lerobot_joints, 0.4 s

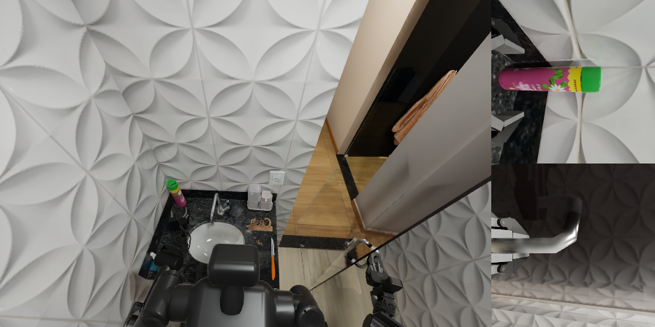R joints 57 -25 -52 -106 -53 -4 24, 245 -647 161, 97 -21 -13, -21 -98 -1, 18. L joints 25 28 4 -127 31 15 35, 454 379 136, 93 34 -13, 34 -94 1, 78. Camera -55 -49 1187, 65 4 -76, 6 -100 -1
{"right_j1.pos": 56.9, "right_j2.pos": -24.8, "right_j3.pos": -52.5, "right_j4.pos": -106.2, "right_j5.pos": -53.4, "right_j6.pos": -4.3, "right_j7.pos": 23.8, "right_grip.pos": 17, "left_j1.pos": 24.9, "left_j2.pos": 27.8, "left_j3.pos": 4.0, "left_j4.pos": -127.2, "left_j5.pos": 31.4, "left_j6.pos": 15.0, "left_j7.pos": 34.8, "left_grip.pos": 73}

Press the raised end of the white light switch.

{"right_j1.pos": 57.0, "right_j2.pos": -27.4, "right_j3.pos": -56.3, "right_j4.pos": -94.5, "right_j5.pos": -55.9, "right_j6.pos": -7.0, "right_j7.pos": 35.1, "right_grip.pos": 14, "left_j1.pos": 24.9, "left_j2.pos": 27.8, "left_j3.pos": 4.0, "left_j4.pos": -127.2, "left_j5.pos": 31.4, "left_j6.pos": 15.0, "left_j7.pos": 34.8, "left_grip.pos": 74}
